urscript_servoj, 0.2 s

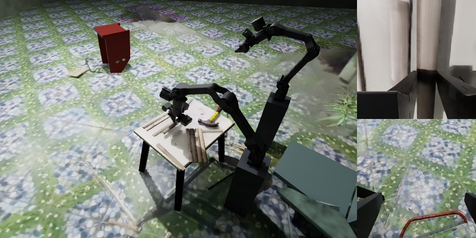R joints 0 70 74 -45 0 -1, 351 -309 289, 76 0 -65, 2 -100 1, 86. L joints -1 133 111 -61 2 100, 480 296 36, 12 -3 -99, -97 19 -12, 17. Camera 13 1044 862, 38 -64 -67, -86 -51 0
servoj([0.0034, 1.2142, 1.2971, -0.7846, -0.0063, -0.0185]) # right
rq_move(0) # right
servoj([-0.0196, 2.3249, 1.9445, -1.0691, 0.0284, 1.7450]) # left
rq_move(204) # left

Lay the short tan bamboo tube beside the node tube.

servoj([0.0549, 2.3375, 1.9318, -1.0002, 0.0477, 1.8723]) # left
rq_move(217) # left
